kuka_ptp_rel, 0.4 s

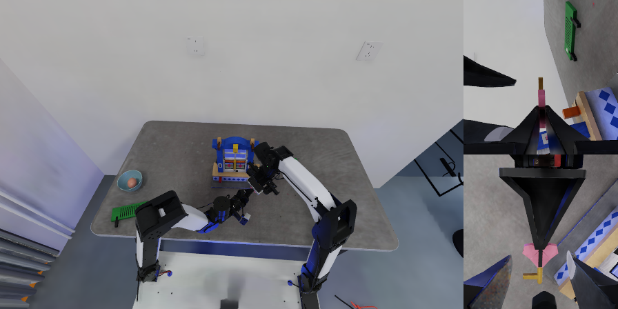R joints 31 102 97 -73 -9 -103, 317 -95 175, 6 22 -97, 72 67 19, 49. L joints -55 109 40 65 -9 101, 311 -77 144, 70 -71 -10, 4 18 -98, 6. Camera -105 -5 890, 64 3 -77, 5 -100 1

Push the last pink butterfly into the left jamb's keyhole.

R: PTP_REL {A1 -8.41, A2 -6.17, A3 -7.97, A4 5.42, A5 -12.22, A6 3.39}
R: GRIP(49.5)
L: PTP_REL {A1 0.62, A2 1.49, A3 -0.67, A4 3.33, A5 -6.05, A6 -14.66}
L: GRIP(0.0)
